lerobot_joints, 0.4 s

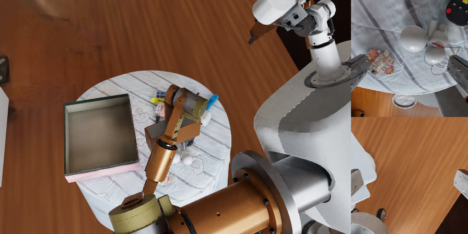R joints 152 -71 -61 -116 14 125 -4, 437 -463 111, 32 0 -95, 0 -100 0, 84. L joints 17 101 -50 -109 -21 138 -56, 286 130 96, -1 0 -100, -29 -96 1, 68. Camera -84 460 1005, 42 -38 -83, -67 -74 0
{"right_j1.pos": 152.4, "right_j2.pos": -70.6, "right_j3.pos": -61.0, "right_j4.pos": -115.9, "right_j5.pos": 14.4, "right_j6.pos": 125.3, "right_j7.pos": -4.4, "right_grip.pos": 100, "left_j1.pos": 16.6, "left_j2.pos": 101.1, "left_j3.pos": -49.6, "left_j4.pos": -109.3, "left_j5.pos": -20.9, "left_j6.pos": 137.8, "left_j7.pos": -56.3, "left_grip.pos": 81}

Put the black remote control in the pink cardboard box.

{"right_j1.pos": 152.4, "right_j2.pos": -70.6, "right_j3.pos": -61.0, "right_j4.pos": -115.9, "right_j5.pos": 14.4, "right_j6.pos": 125.3, "right_j7.pos": -4.4, "right_grip.pos": 100, "left_j1.pos": 4.3, "left_j2.pos": 104.1, "left_j3.pos": -44.2, "left_j4.pos": -89.1, "left_j5.pos": -29.0, "left_j6.pos": 125.9, "left_j7.pos": -43.5, "left_grip.pos": 80}
